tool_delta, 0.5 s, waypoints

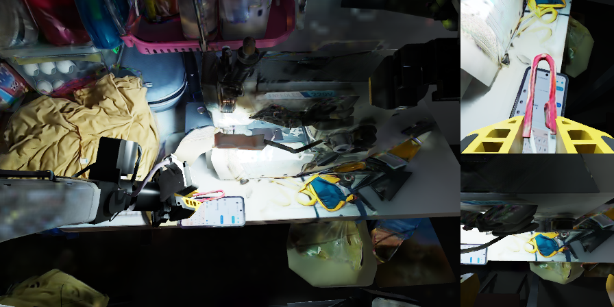R 256 253 243, -3 88 48, 100 0 7, 94. L -63 540 194, 81 56 16, 26 -10 -96, 20. Camera 649, 2 87 50, 100 -3 0

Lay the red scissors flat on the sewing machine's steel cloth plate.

R500500500 L555378427510504507494
